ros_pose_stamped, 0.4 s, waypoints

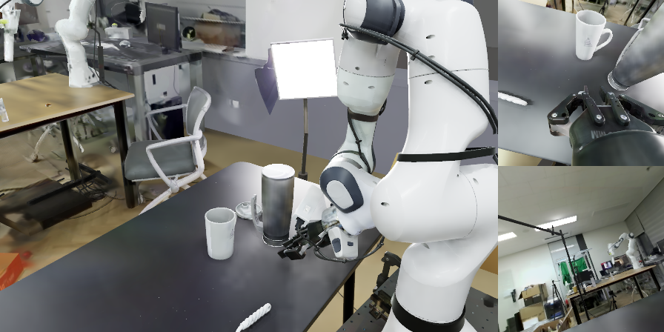R 407 -116 65, 71 18 -68, 31 -95 8, 34. Camera -163 629 757, 62 -66 -43, -73 -69 0
pose: {position: {x: 0.4075, y: -0.1164, z: 0.0645}, orientation: {x: -0.902, y: -0.162, z: -0.400, w: 0.026}}
gripper: {position: 0.0340}

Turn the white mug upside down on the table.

pose: {position: {x: 0.4377, y: -0.0350, z: 0.1223}, orientation: {x: -0.908, y: -0.317, z: -0.271, w: 0.048}}
